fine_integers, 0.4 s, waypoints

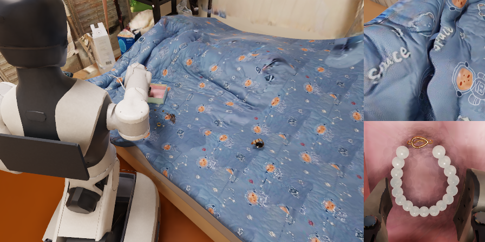R 624 -88 22, 37 -2 -93, -4 -100 0, 56. L 451 242 189, 95 -13 -27, -13 -99 0, 126. Camera -482 -467 1012, 66 7 -75, 11 -99 0
62359,-8849,2226,30739,-678,5947,5636,45085,24154,18899,24358,-1605,18459,12620

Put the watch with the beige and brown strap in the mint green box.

62453,-8700,13285,30216,-626,8230,6906,45085,24154,18899,24358,-1605,18459,12620
